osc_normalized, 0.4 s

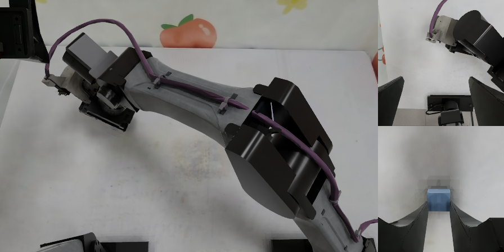R 299 203 37, 13 43 -89, 95 -33 -2, 28. L 276 277 326, 50 1 -86, -1 -100 -1, 87. Camera 59 48 614, 36 -1 -93, -1 -100 1

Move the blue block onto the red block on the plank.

[-0.002, -0.342, 0.089, 0.009, 0.005, 0.008, 1.00, 0.000, 0.000, 0.000, 0.000, 0.000, 0.000, -1.00]
